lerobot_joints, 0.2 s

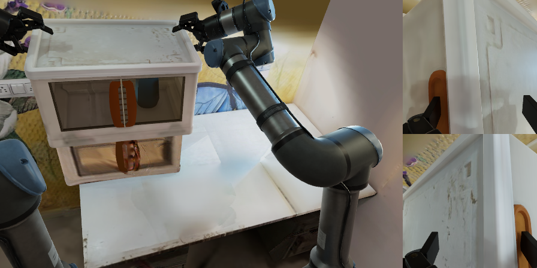R joints -68 -111 -54 -54 124 41, 702 -82 608, 38 76 -53, 13 -61 -78, 88. L joints -62 -98 -58 -105 39 8, 640 338 604, 45 -64 -62, 5 -68 74, 88. Camera -257 15 1043, 73 -17 -66, -12 -99 11
{"right_j1.pos": -67.6, "right_j2.pos": -111.2, "right_j3.pos": -54.2, "right_j4.pos": -54.3, "right_j5.pos": 123.9, "right_j6.pos": 41.5, "right_grip.pos": 100, "left_j1.pos": -62.1, "left_j2.pos": -98.4, "left_j3.pos": -57.9, "left_j4.pos": -104.7, "left_j5.pos": 39.3, "left_j6.pos": 7.9, "left_grip.pos": 100}

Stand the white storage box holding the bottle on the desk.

{"right_j1.pos": -67.1, "right_j2.pos": -109.3, "right_j3.pos": -56.3, "right_j4.pos": -53.3, "right_j5.pos": 124.4, "right_j6.pos": 41.6, "right_grip.pos": 100, "left_j1.pos": -62.1, "left_j2.pos": -96.8, "left_j3.pos": -59.4, "left_j4.pos": -105.1, "left_j5.pos": 38.5, "left_j6.pos": 8.4, "left_grip.pos": 100}
